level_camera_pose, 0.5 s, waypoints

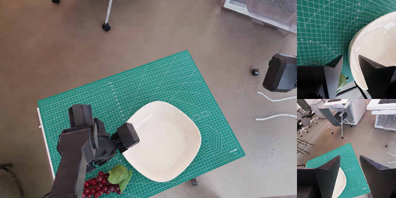R 274 429 263, -28 63 72, 95 31 9, 39. L -89 738 157, 35 92 18, 82 -39 41, 33. Camera 813, 0 92 40, 100 0 0
R568607316472563572595531509039 L478684289535592518582461541033

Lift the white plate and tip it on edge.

R568607316472563572585551489041 L480689290535592518583461541036
